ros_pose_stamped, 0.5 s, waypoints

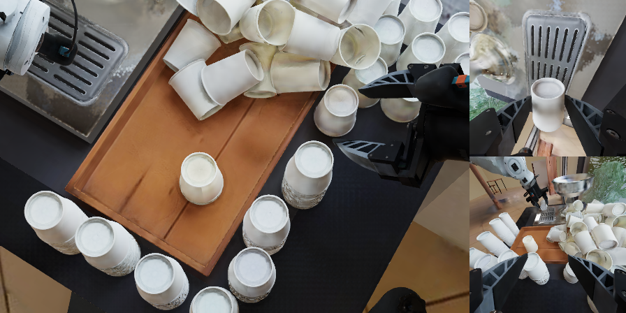R 429 -60 188, 12 81 -57, 96 -25 -15, 70. L 503 387 91, 34 24 -91, -93 23 -29, 49. Camera 143 28 959, 27 5 -96, 19 -98 0
right_pose: {position: {x: 0.4286, y: -0.0603, z: 0.1877}, orientation: {x: -0.721, y: -0.516, z: -0.322, w: 0.333}}
right_gripper: {position: 0.0696}
left_pose: {position: {x: 0.5025, y: 0.3867, z: 0.0908}, orientation: {x: -0.621, y: 0.754, z: -0.016, w: 0.213}}
left_gripper: {position: 0.0492}

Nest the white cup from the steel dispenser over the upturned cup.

right_pose: {position: {x: 0.4287, y: -0.0603, z: 0.1878}, orientation: {x: -0.721, y: -0.516, z: -0.322, w: 0.334}}
right_gripper: {position: 0.0708}
left_pose: {position: {x: 0.4699, y: 0.3237, z: 0.1153}, orientation: {x: -0.500, y: 0.849, z: -0.171, w: 0.030}}
left_gripper: {position: 0.0465}
